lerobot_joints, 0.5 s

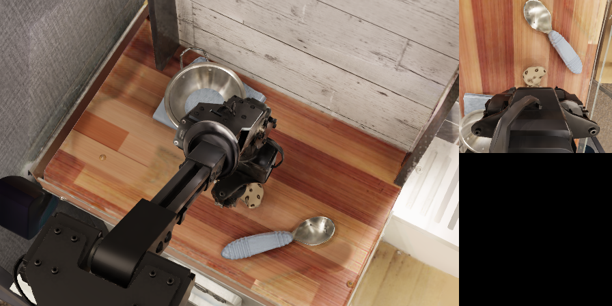R joints 4 10 29 4 50 88, 292 12 61, 0 1 -100, -100 -3 0, 48. Camera 26 -118 864, 33 18 -93, 47 -88 0
{"j1.pos": 3.8, "j2.pos": 9.8, "j3.pos": 29.2, "j4.pos": 4.4, "j5.pos": 50.1, "j6.pos": 88.3, "grip.pos": 99}

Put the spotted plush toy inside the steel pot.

{"j1.pos": 3.9, "j2.pos": 13.3, "j3.pos": 31.5, "j4.pos": 4.9, "j5.pos": 44.0, "j6.pos": 87.9, "grip.pos": 100}
